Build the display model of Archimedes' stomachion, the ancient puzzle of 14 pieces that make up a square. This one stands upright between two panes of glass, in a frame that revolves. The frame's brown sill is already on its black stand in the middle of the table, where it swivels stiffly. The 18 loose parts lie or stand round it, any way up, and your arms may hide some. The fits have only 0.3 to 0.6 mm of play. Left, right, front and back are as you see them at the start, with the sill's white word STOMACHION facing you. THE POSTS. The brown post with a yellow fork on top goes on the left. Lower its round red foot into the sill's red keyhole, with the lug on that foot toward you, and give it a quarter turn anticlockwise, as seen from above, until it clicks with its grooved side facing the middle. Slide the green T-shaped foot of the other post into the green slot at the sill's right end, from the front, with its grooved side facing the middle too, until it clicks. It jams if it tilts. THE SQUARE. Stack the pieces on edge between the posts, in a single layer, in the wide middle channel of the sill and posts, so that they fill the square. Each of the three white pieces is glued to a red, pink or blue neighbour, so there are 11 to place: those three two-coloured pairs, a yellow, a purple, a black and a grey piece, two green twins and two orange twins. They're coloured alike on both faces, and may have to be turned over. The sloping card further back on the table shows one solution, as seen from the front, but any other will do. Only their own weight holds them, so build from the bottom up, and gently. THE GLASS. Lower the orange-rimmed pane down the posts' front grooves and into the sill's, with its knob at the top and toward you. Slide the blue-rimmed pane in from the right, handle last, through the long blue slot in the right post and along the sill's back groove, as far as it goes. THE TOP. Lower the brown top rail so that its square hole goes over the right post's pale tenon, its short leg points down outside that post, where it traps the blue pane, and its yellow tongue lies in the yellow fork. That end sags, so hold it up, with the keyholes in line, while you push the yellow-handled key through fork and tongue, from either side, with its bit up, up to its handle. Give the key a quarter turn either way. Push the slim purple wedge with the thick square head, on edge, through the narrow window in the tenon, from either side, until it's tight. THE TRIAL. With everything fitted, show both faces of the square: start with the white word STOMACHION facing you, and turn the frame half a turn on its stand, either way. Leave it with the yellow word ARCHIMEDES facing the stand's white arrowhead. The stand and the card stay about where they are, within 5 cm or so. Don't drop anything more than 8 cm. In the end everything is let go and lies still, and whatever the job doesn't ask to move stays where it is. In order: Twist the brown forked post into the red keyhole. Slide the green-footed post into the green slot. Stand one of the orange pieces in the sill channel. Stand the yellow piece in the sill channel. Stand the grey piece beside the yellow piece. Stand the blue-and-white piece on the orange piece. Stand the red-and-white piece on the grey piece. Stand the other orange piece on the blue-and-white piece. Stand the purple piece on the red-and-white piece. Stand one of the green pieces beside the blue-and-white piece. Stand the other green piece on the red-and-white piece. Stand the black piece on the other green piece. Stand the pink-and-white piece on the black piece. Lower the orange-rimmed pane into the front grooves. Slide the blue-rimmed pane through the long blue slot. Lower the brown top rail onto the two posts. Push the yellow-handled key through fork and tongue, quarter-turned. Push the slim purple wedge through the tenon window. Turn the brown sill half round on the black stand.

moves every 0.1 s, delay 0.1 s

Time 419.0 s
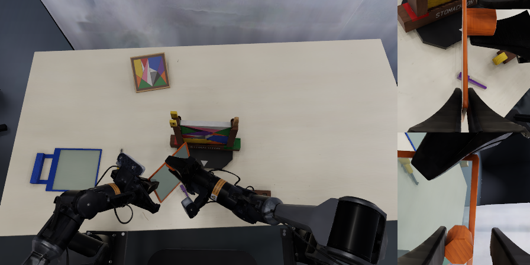C568 R479680300416521551491404525038 L469687288554577535576475440003

R502504499
R502504499
R502504499
R509504496
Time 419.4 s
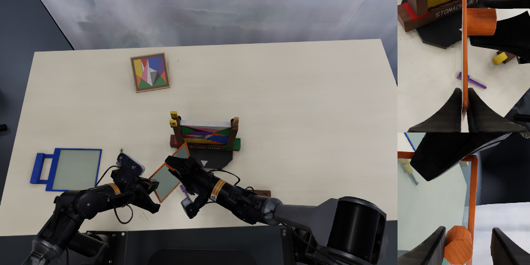C568 R479680300417521551491404526039 L469687288554577535576474440003

R516503492497500499500
R519505496493503499500
R518509501488506499500
R519514508482509500500
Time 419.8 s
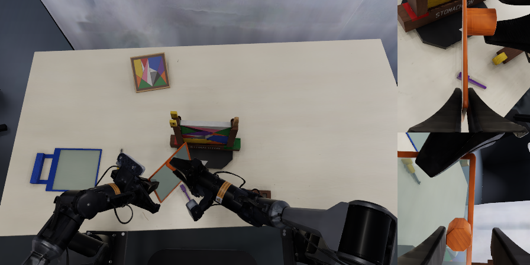C568 R482679298417522551492404528039 L469687288554577535576474440003

R521518511477512501500
R524521514471516503500
R526523514467519504500
R526522512464520505500
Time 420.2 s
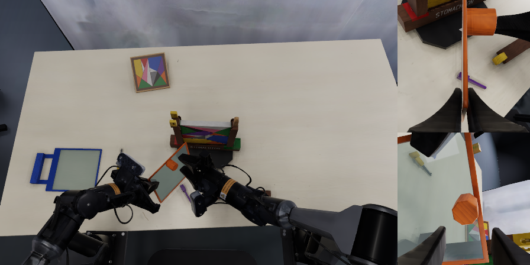C568 R488683302423534555499414551039 L469687288554577535576474440003

R525520510463521507500
R522518505463521508500
R520517502463521509500
R518515497463521510500
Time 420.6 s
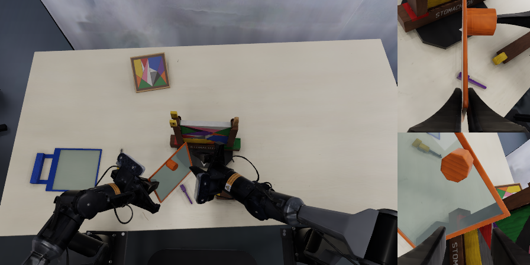C568 R495688305433551555518440578039 L469687288554577535576475440003

R516513494463520511500
R513510490463520512500
R511508487462520512500
R509504483462519512500
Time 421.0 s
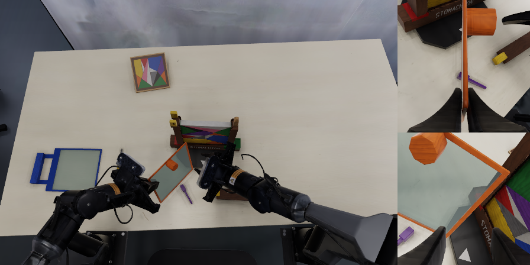C568 R500690303438564547542477588039 L469687288554577535576475440003

R507502481462518512500
R504498478463518512500
R502495476463517513500
R500490473462516513500 L505499494501506501498
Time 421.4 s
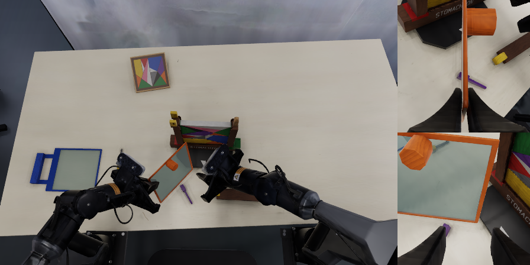C568 R502690298438572532560518578039 L469687288554577535576475440003

R499486471461515514500 L509498488502512501498
R497481469461513513500 L514496480503519501498
R496478468461512513500 L517494474504523501498
R495476469464510512500 L518492472504524500498
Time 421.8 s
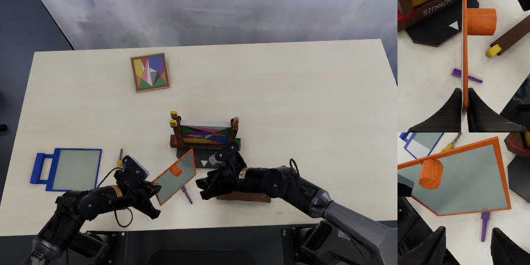C568 R501684289431572513566554552039 L472688285556577530568478430003

R495476471467508511500 L517491473504523500498
R496478475473506509500 L514490477504519499498
R498481479477504507500 L512490480503516498498
R499488486486502504500 L509491487502510498498
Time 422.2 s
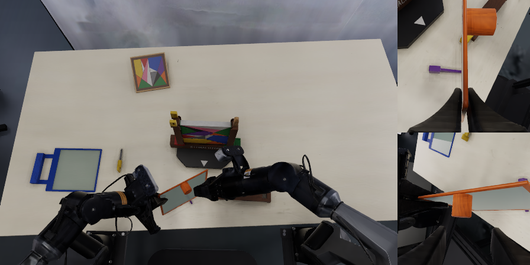C568 R500676281424565498563574523039 L476687277560578518549482415003

R500495492492500502500 L506492492501505498498
R500499496496500500500 L505492496500502498498
R501500498 L504493498
R501501498 L503493498
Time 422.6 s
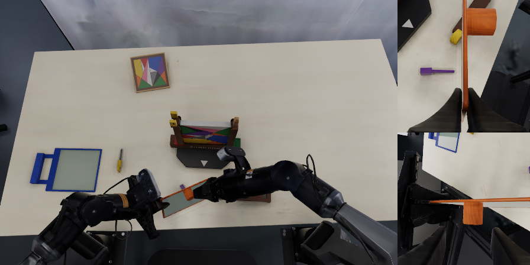C568 R500674279423563494562577516039 L477687275561578515544483412003

R501501498 L503494498
R501501498 L502495498
L502497499
L501498499
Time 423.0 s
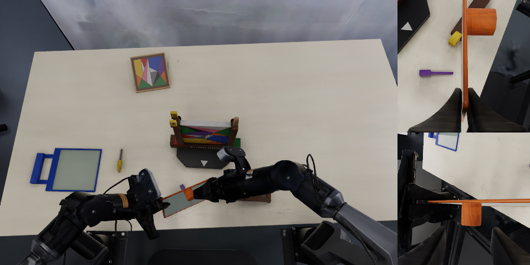C568 R500674279423563493562577515039 L478686274562577515543483411003

hold
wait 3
R495505500500500501500
R490509500499500502500
R491509500
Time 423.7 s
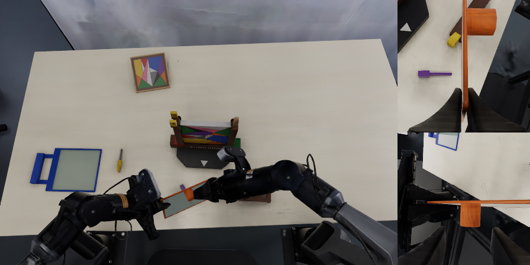C568 R499673279422563493561578515039 L478685274562577515543482411003

R490512501
R491513501
R490513500
R492512500
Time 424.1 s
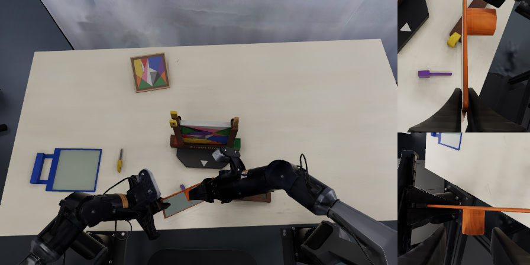C568 R496675279421561492560579515039 L478685274562577515543482411003

R493511500
R493511500
R492512500
R493512500
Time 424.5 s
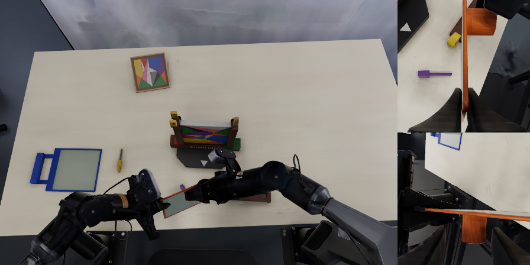C568 R494677279421561492560579515039 L478685274562577515543482411003

R496510500499501499460
R498508500499501499460
R498505499499501500475
R498503499499501500479
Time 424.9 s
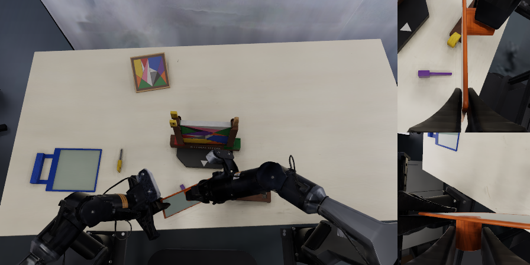C568 R493679279422562493560578514022 L478685274562577515543482411003

R498503499499500500479
R498503499499500500479
R498503499
R498503499
R498503499
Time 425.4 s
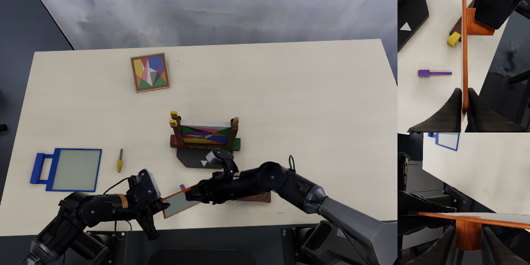C568 R493679279422562493560579514022 L478685274562577515543482411003

R498503499
R498502499
R498502499
R498502499
R498502499
R498502499 L501500501501500499524
R498502499 L501500501500500499524
R499502500 L501500501500500500516
hold
